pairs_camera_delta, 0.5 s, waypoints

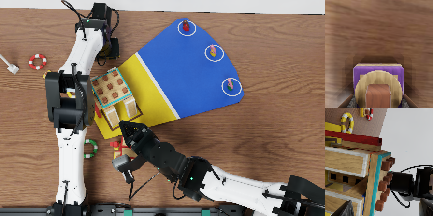R -96 54 744, -71 -52 47, -25 -44 -86, 49. L -200 -189 1003, -6 11 99, 99 -10 7, 30. Camera 893, 3 -36 -93

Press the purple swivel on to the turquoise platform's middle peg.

R: position x=+0 y=+0 z=+0 grip=-1 | L: position x=+5 y=-13 z=-65 rotation rx=+0.6 ry=+1.5 rz=+4.2 grip=-30
